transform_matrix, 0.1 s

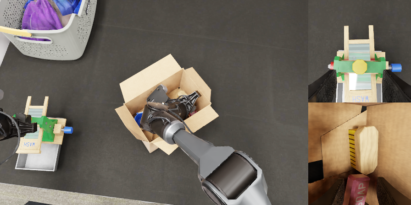R 395 -85 35, 44 -45 -78, 51 -59 63, 36. L 249 355 209, 49 3 -87, 7 -100 0, 52. Camera 85 -12 854, 36 4 -93, 12 -99 0
right matrix: 0.742 0.507 0.439 0.395 0.670 -0.590 -0.451 -0.085 0.031 0.629 -0.777 0.035; gripper: 0.036
left matrix: 0.871 0.065 0.487 0.249 0.059 -0.998 0.028 0.355 0.488 0.004 -0.873 0.209; gripper: 0.052

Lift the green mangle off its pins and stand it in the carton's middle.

right matrix: 0.740 0.498 0.452 0.392 0.671 -0.585 -0.456 -0.080 0.038 0.641 -0.767 0.043; gripper: 0.035
left matrix: 0.871 0.065 0.488 0.249 0.060 -0.998 0.026 0.355 0.488 0.006 -0.873 0.209
